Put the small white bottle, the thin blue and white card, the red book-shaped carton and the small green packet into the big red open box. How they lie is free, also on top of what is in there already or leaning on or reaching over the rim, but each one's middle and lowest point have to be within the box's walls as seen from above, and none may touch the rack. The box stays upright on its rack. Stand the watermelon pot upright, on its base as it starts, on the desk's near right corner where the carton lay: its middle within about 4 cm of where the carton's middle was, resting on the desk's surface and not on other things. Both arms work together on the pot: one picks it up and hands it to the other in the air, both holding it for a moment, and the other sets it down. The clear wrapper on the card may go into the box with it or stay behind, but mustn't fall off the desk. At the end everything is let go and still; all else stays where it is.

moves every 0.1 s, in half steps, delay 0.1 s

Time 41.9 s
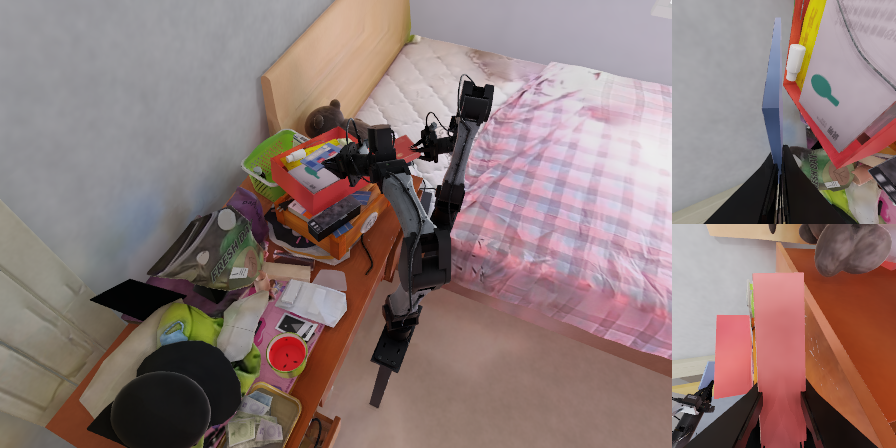C553 R561763524402521494521598501023 L485706455417536543528593474004

L494568518496510506497
L496574502490506502497
L496544500494502500497
L496522500
L496510502
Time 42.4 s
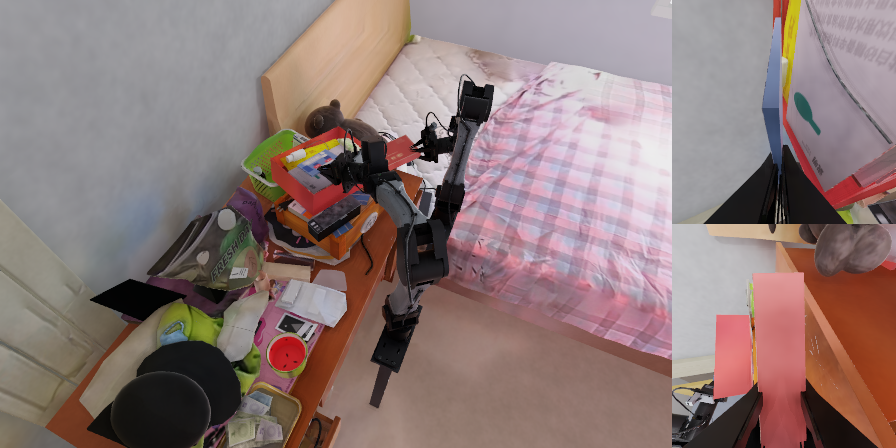C553 R561763524402521494521598501023 L484715457418534545524593473004

L496510502
L496510502
L496510502
L496510500
L496508502
L499508503
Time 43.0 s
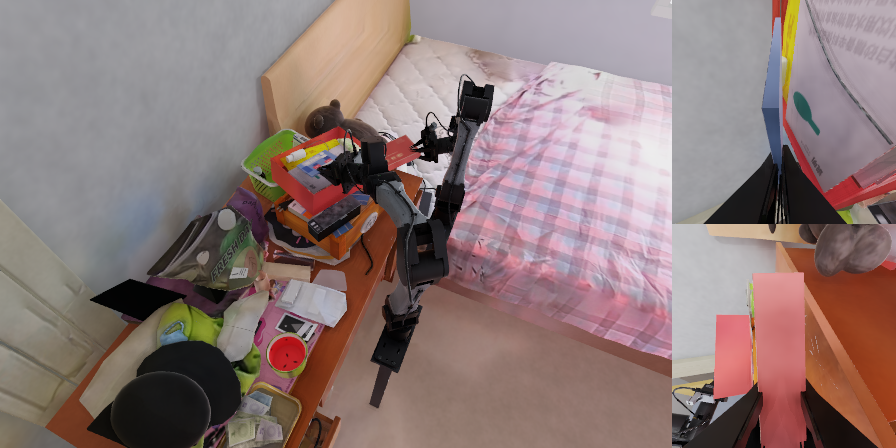C553 R561763524402521494521598501023 L484716457417534545524593473004

L499506503
L499506503
hold
hold
hold
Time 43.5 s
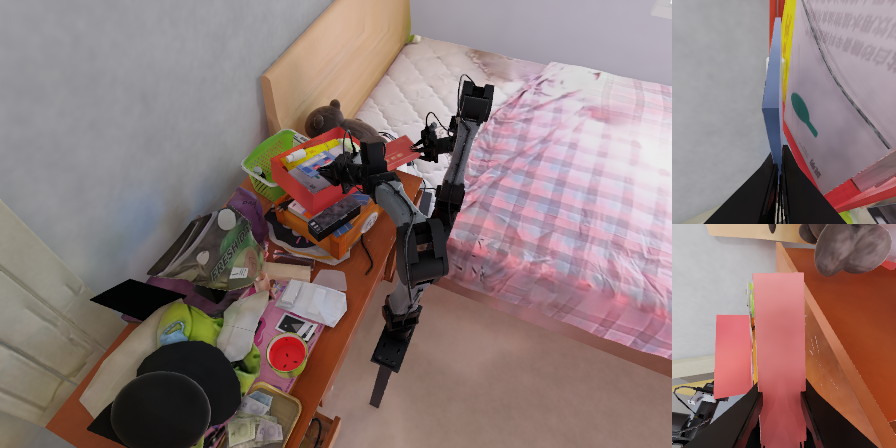C553 R561763524402521494521598501023 L484716458418535545524593472004

hold
hold
R499456507480516500500 L500500500500500500521
R497412514461534499500 L500500500500500500521
R491380519448542500500 L500500500498500501514
R483372520441546503500
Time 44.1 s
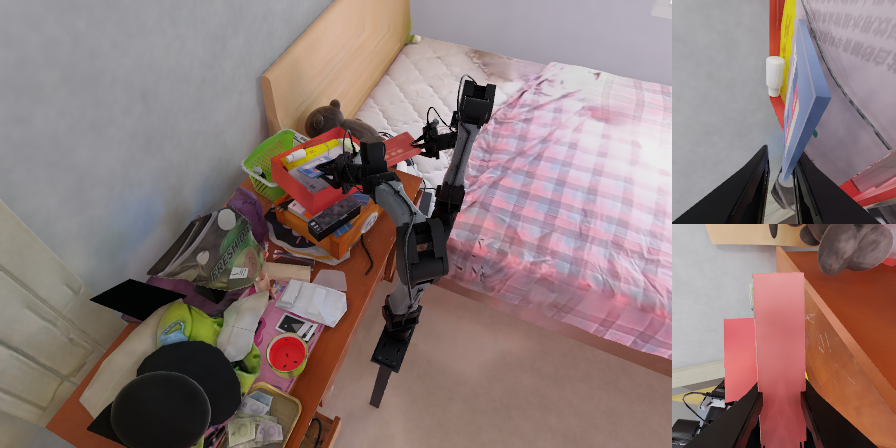C553 R561755524403524499524597493023 L484716458418535545524593472024

R471376512440540508500
R460374504440534512500
R445372488448522515500 L522490486498500494500
R438368483457516516500 L545482472493498488500
R426366473481502517500 L554446469498496486500
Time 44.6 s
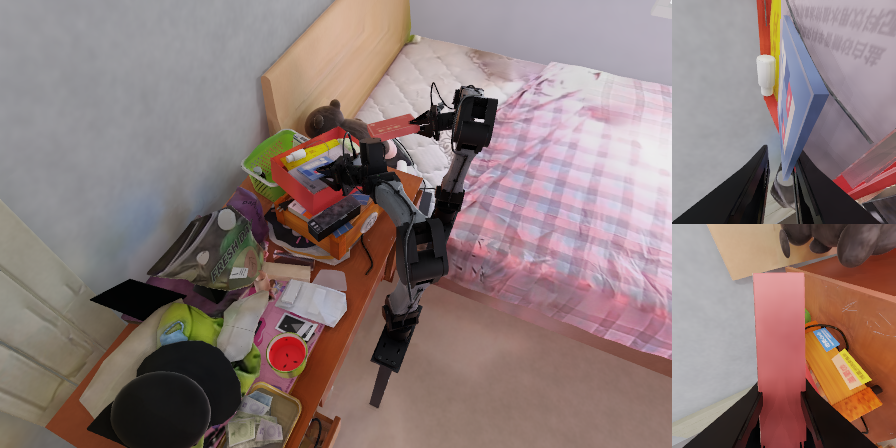C553 R554729522405530513524591468023 L486721455419542541527588462024

R416364461498490516500 L558400473512496488500
R403378441510474519500 L527414445523486482500
R397392431520462517500 L497436415528478473500
R391414416520452517500 L476478391531466461500
R390432410521448515500 L462506384535458455500
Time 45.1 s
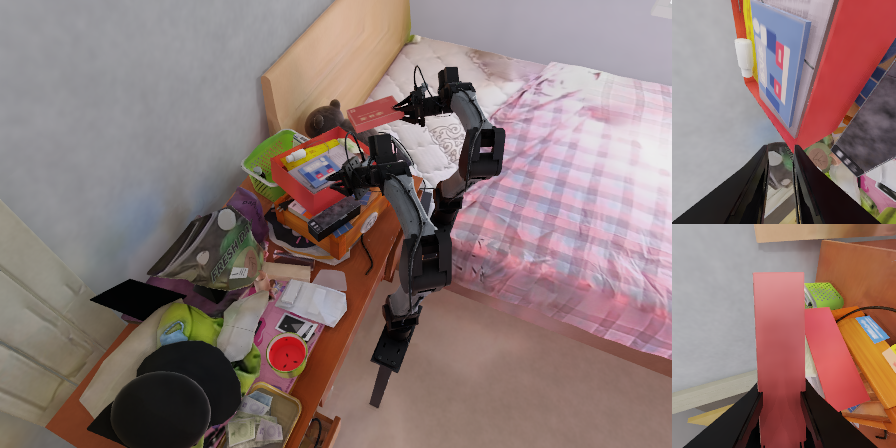C553 R534707511403523501523597495023 L489715440424556532544581462024

R390454405515450511500 L462528384539450453500
R392474402511454506500 L467550381537444450500
R392494404499462498500 L471562380538436451506
R392504409491470495500 L472566382539430453506
R393524415477482486500 L474564383541424459506
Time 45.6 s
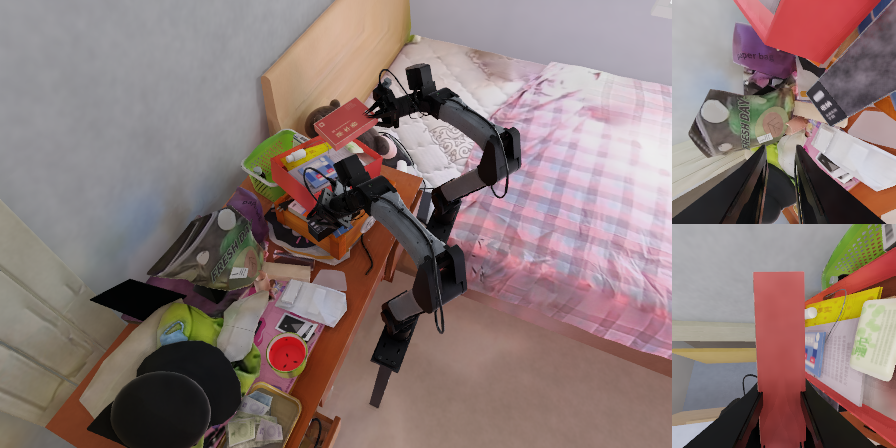C553 R511699487407517468512598518023 L478726412434574512574567501029

R392542424464492476500 L474564383543418462500
R422568459465502480500 L477564384545414468500
R450580491472510490500 L480562385545410472500
R473576509480512493500 L479560387547408478500
R481562506484508494500 L476558391547408482500
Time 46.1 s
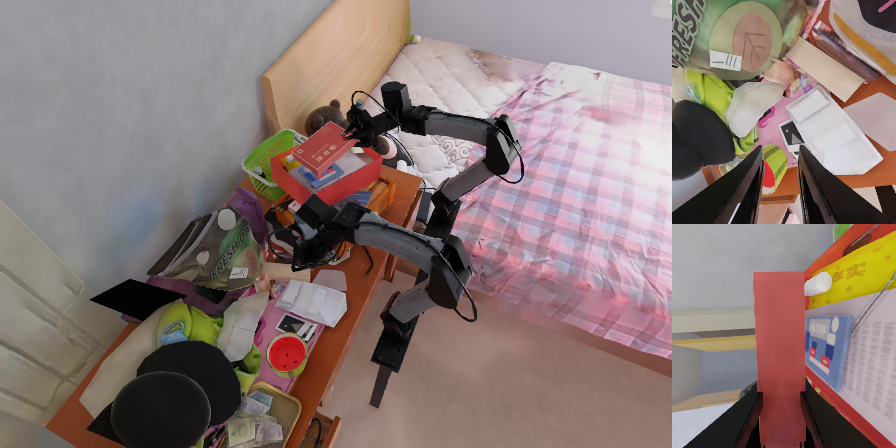C553 R499711477410517460516599505023 L470739383449586494567544560032

R484532503491504495500 L475564393548408486500
R486514502495502498500 L475568395548408491500
R486502502 L477566395550408496500
R486502502 L476564393553408502500
R487502501 L488542436539438501500
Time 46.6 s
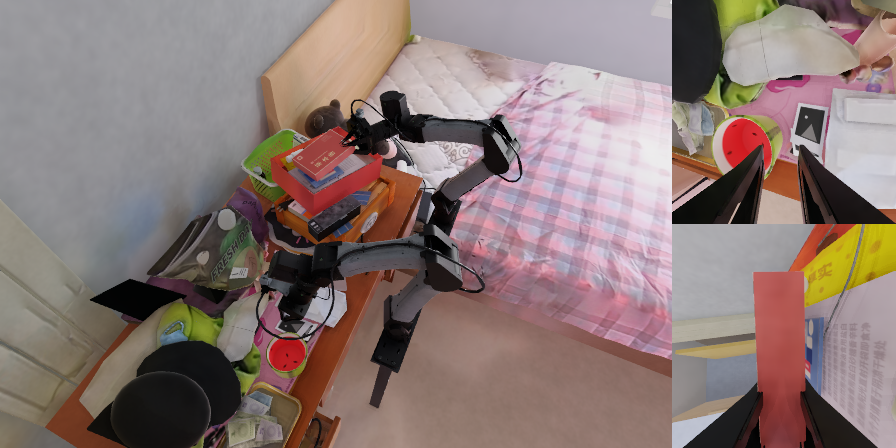C553 R499715477409517461517598502023 L463752359458590489521522595032

R487502501 L499522483526468500500
R489502500 L500504511514490503500
R492500501 L499500513510496502500
R496498502 L500500511507496501500
R498496501 L501498508
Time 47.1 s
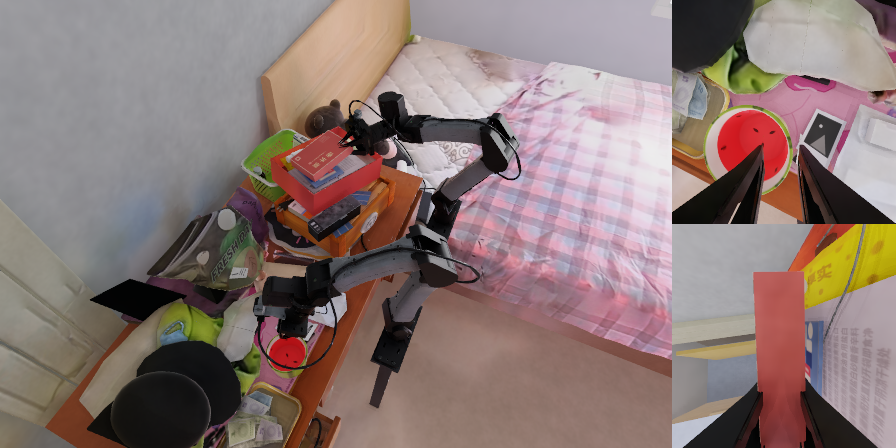C553 R497715477409517461518598501023 L462756352460591492501510600032

R498496501 L500498506
R500496500 L502498504
hold
hold
R500498500500500500521 L505522502
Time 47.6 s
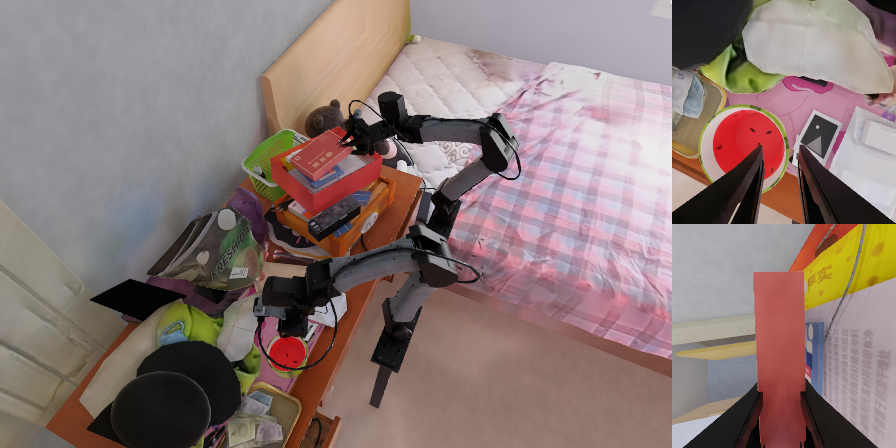C553 R497715477409517461518598501023 L462756353460591493499507600032

R500498500500500500521 L508548503
R500498500500500500513 L505556502
L498552501
L489548500
L489552500
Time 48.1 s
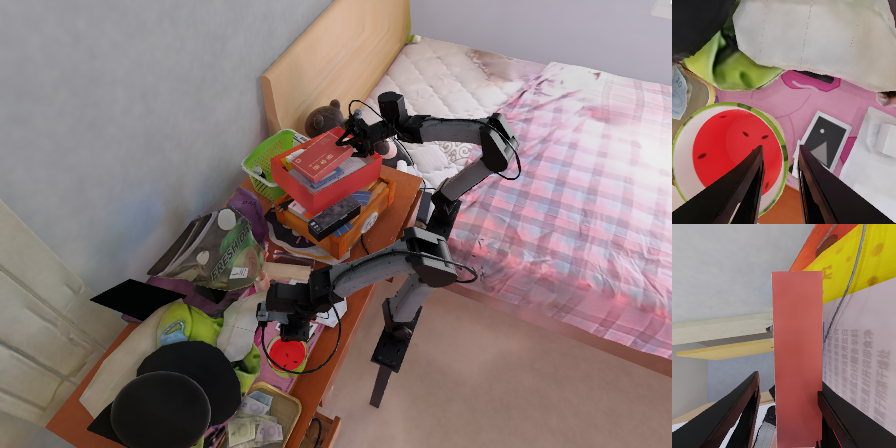C553 R497715477409517461518598501044 L461765353458590493499507600032

R518490507504500494500 L496536500
R537484515506500489500 L500520500
R548466521512498493500 L498508501
R551446524518496501500 L498506501
R545426518518492507500 L498506501497502499468
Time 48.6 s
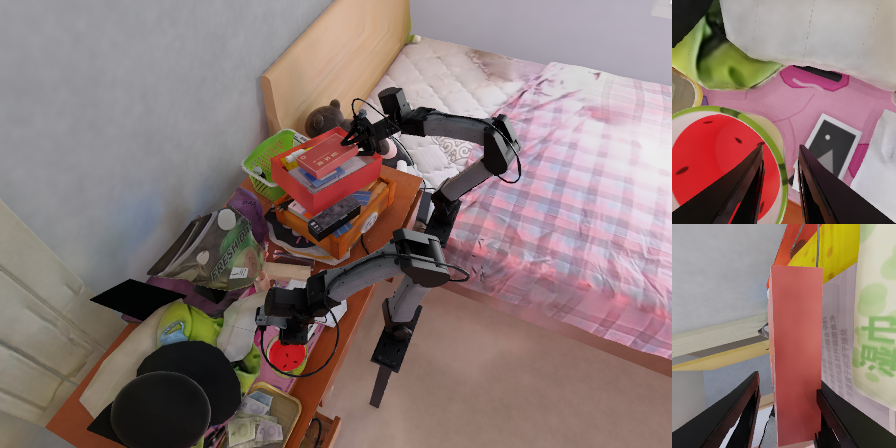C553 R503715480412528462532595497044 L461769353459591493499507600032

R536410513517492510500 L498504501497502499468
R522426506517492515500 L500476500497502499490
R512456502513492514500 L501448502499502498492
R507486497505494507500 L496420500498502501492
R506492498502496504500 L481396497498502510492
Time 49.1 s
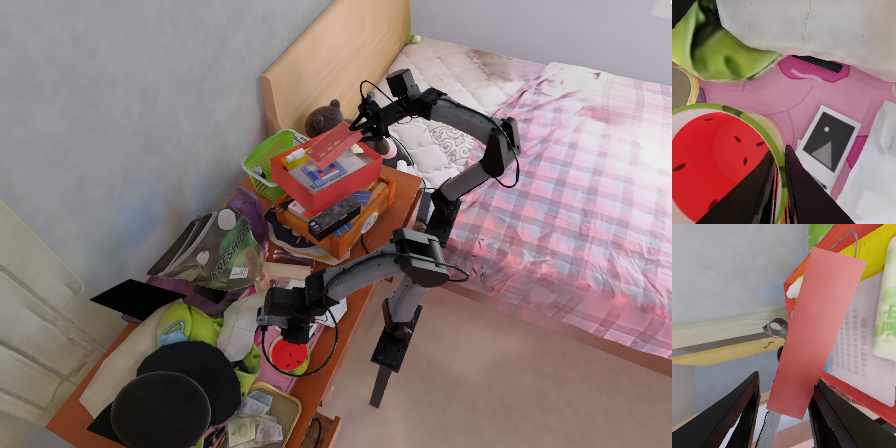C553 R507705482412528462528596505044 L465768354468594494500506600009

R506492500 L468402496497502519492
R506492500 L464420496496502521492
R504490500 L474446496496502517492
R502492499 L481456495497500512492
R502496499 L479456496497502514492
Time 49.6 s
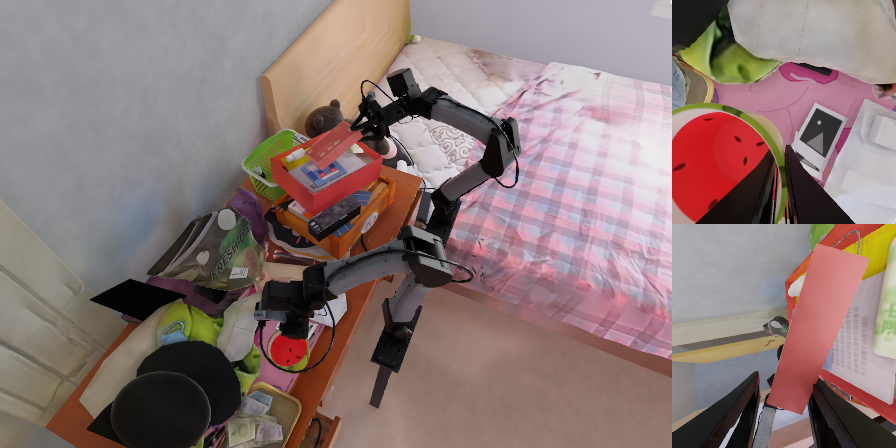C553 R508704481412527461527596506044 L463762354466594494500506600009

L479456496495502515492
L481460495497500514492
L486472497498500510492
L493488499
hold
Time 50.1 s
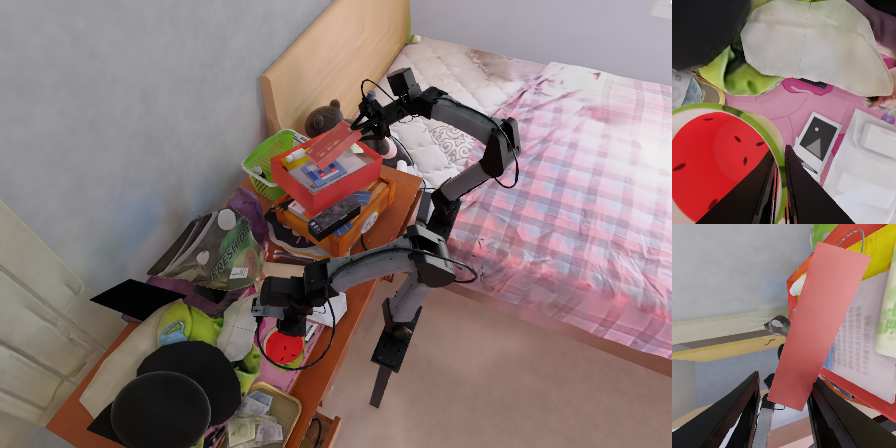C553 R508704481412527461527596506044 L461756353460591493499507600009

hold
hold
R500500500500500500473
R500500500500500500473
R500500500500500500486
R498500501500500500489
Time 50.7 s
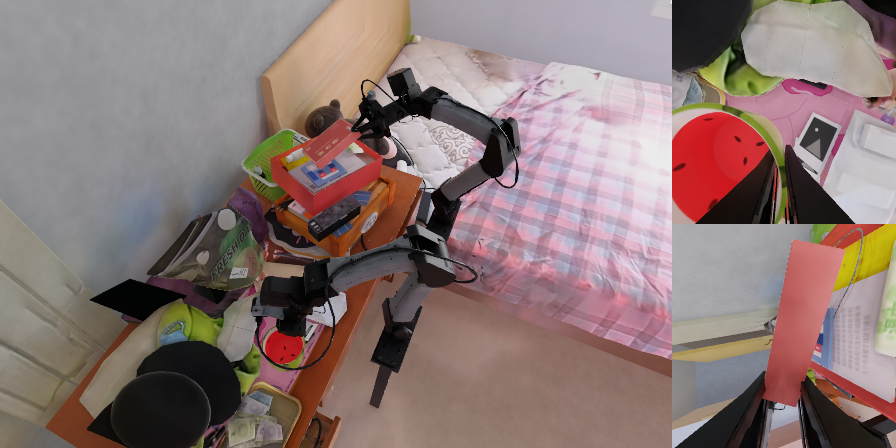C553 R508704481412527461527596506028 L461756353460591493499507600009

R498500501500500500490
R498500501500500500490
R497514488498492510490
R494526476494484518490
R498536470488482512490
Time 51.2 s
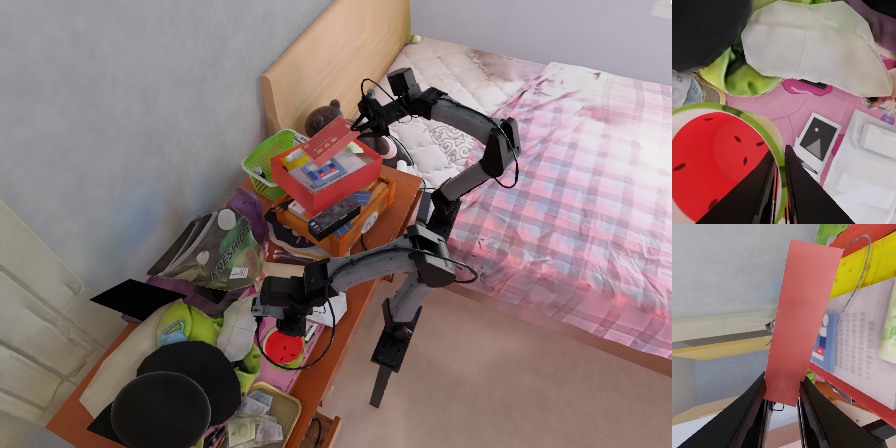C553 R507704482411522461520598510027 L461756353460591493499507600009

R505538465483482505490
R503530466485482506490
R503530466487484505490
R505530465488484503490
R505524470488488498490
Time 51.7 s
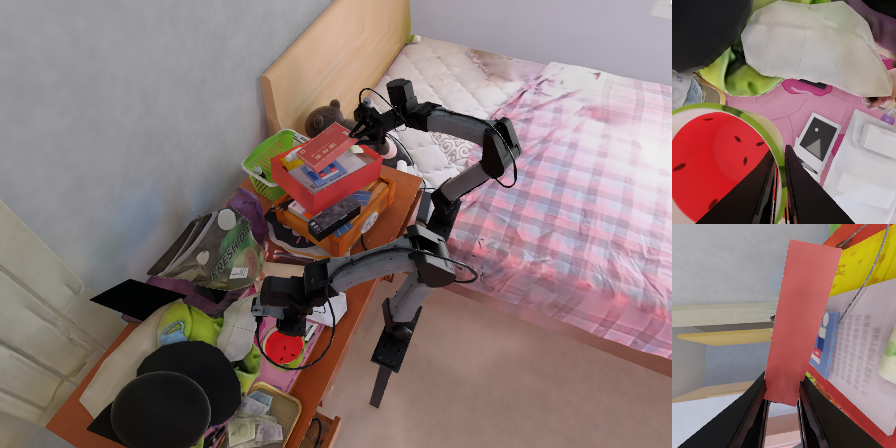C553 R506709479413514453512599507027 L461756353460591493499507600009

R504522474490490498490
R502524480493492499490
R500528480495494498490
R500532480494494496490
R501526482494496496490
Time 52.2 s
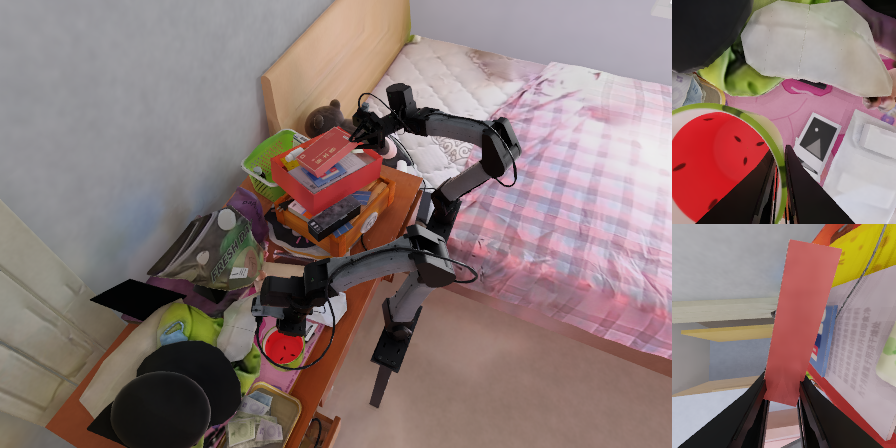C553 R506711478414512451511599505027 L461756353460591493499507600009

R503522486494496496490
R503520486494496496490
R503518486496496495490
R503518486496496495490
R501516487496496495490
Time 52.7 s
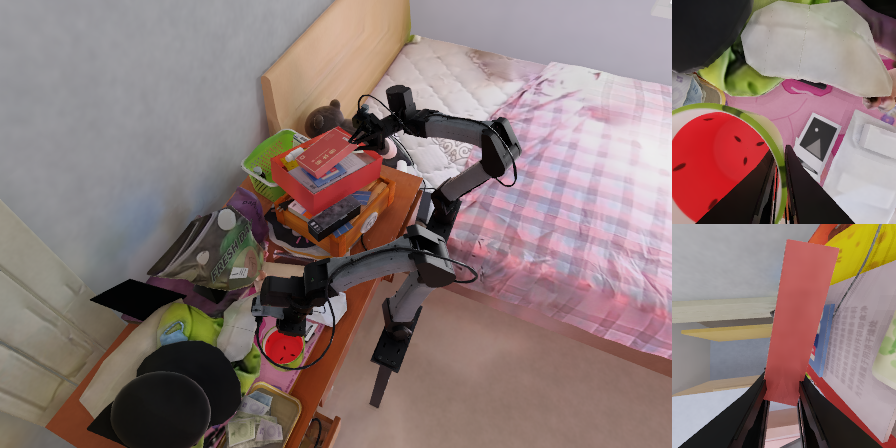C553 R506712478414512451512599505026 L461756353460591493499507600009

R502516488497496497490
R501510491
R502506495
hold
hold
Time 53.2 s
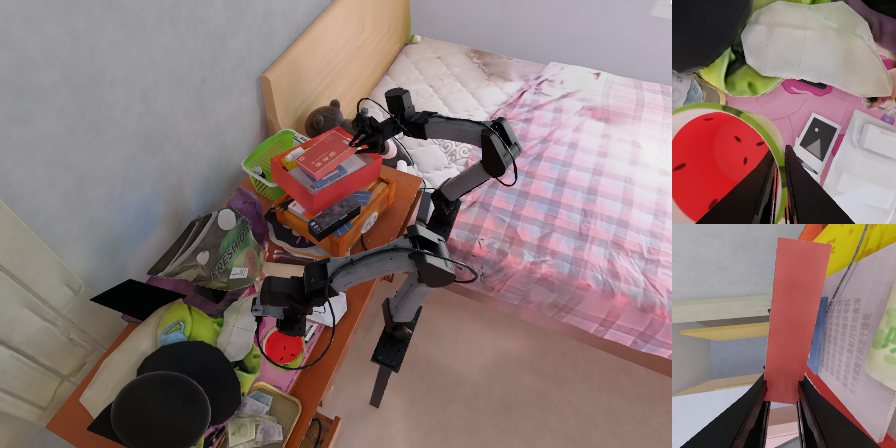C553 R506714476415513449513599503025 L461756353460591493499507600009

hold
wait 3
R497502497509500490518 L524478536500530496492
R493504494517500480518 L547454571501560493492
R480496500537500474531 L566432596502584495492
R469492513554502473520 L560416605505596502492
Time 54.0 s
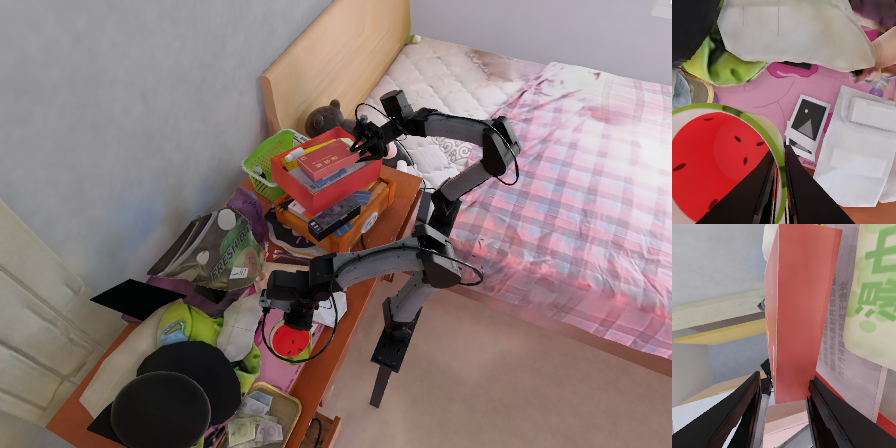C553 R508717472420525445530595500052 L470753361466594500522507597009

R465506519560502468522 L563414604506602508492
R463516524562504463513 L572420600508604508492
R463522526562504456515 L580430601508602510492
R466526527560504453509 L580434607509602511492
R475520532548506469500 L577448620509590511492
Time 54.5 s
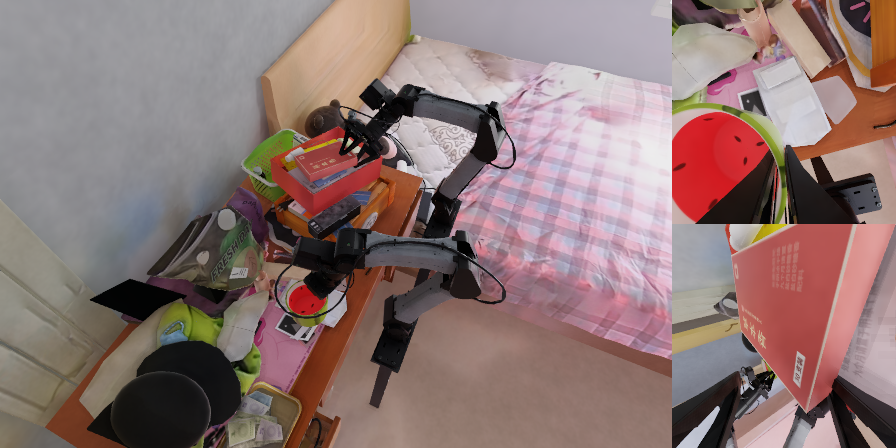C553 R503719468437561451556579526082 L487739380472594522577508564009

R483514537535508485500 L572458628510578509492
R515496550526508489500 L576466624518552501492
R541480556522506486500 L585468614524530494492
R548450562521504493488 L602466592524532496492
R543430566519504499488 L615466573522544501492
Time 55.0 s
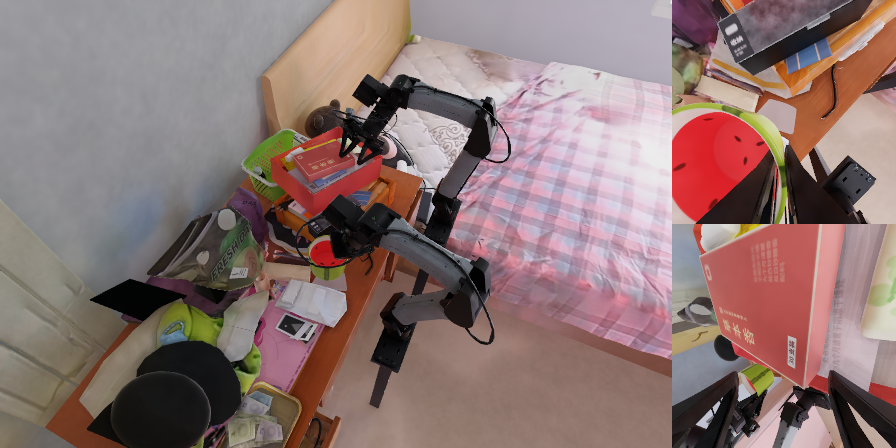C553 R508717472445573459565568533076 L506732405481589541597511521009

R522446552519502503494 L624480558513554501492
R505474537515500505500 L625494554506558500492
R499500524510500498500 L621514555486560493492
R501504523507502497500 L618526554470560491492
R500502522507502497500 L575520538473536492492
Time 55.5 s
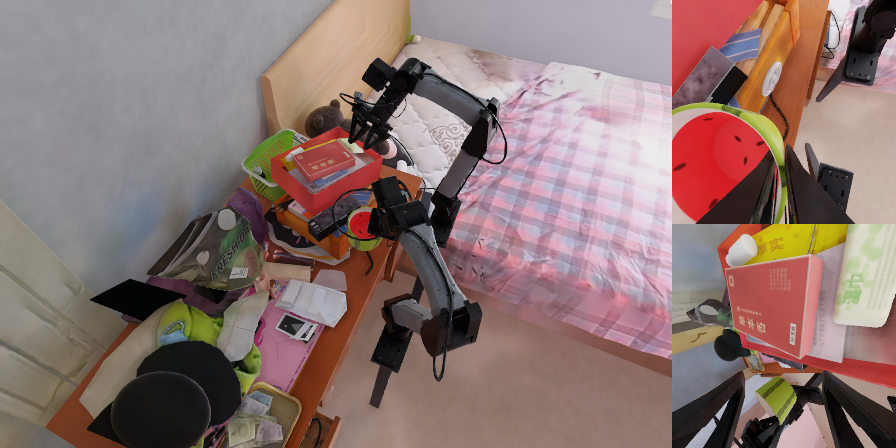C553 R511710475443573463563568537071 L531729416500587550596513477009

R500502522507504497500 L531506522485512495492
R501502517506504498500 L505492507
R502502514505502496500 L500486506501494497492
R501502508 L502488506500496496492
R498502505 L502490506
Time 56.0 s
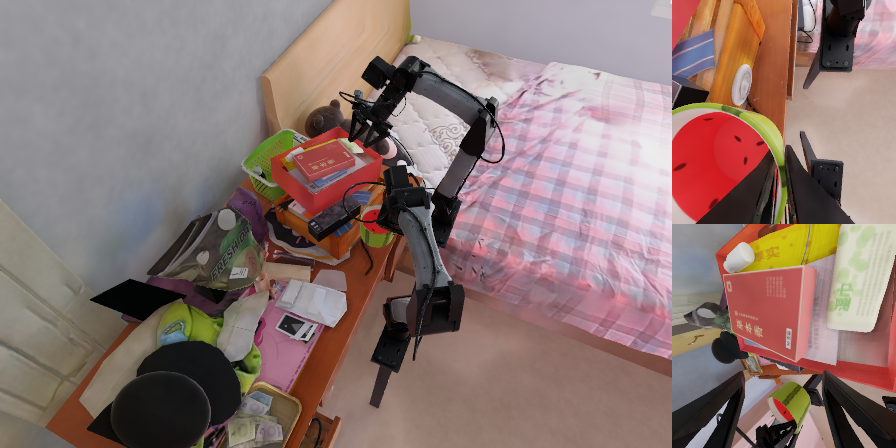C553 R511710478444575465564567538071 L537732419506591540593509465009

L502494506
hold
hold
hold
hold
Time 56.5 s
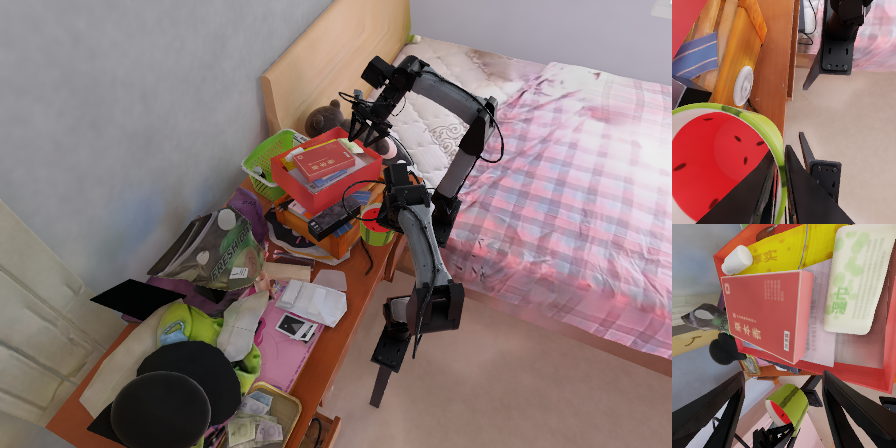C553 R511710478444575465565566538071 L537731420507591540594508466009

hold
hold
hold
hold
R500490485518476512500
R500482470535452522500
